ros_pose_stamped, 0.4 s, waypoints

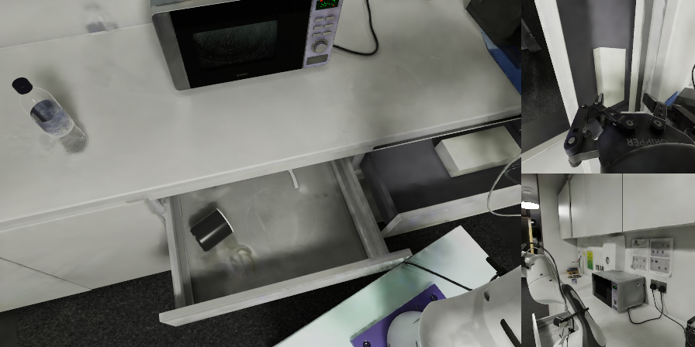R 231 -524 365, 57 -17 -81, 76 -27 59, 88. Camera 170 305 1118, 40 -23 -89, -50 -86 -1
pose: {position: {x: 0.2306, y: -0.5237, z: 0.3649}, orientation: {x: 0.772, y: 0.553, z: 0.192, w: 0.247}}
gripper: {position: 0.0878}

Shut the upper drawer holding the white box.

pose: {position: {x: 0.2055, y: -0.4887, z: 0.4194}, orientation: {x: 0.757, y: 0.567, z: 0.193, w: 0.260}}
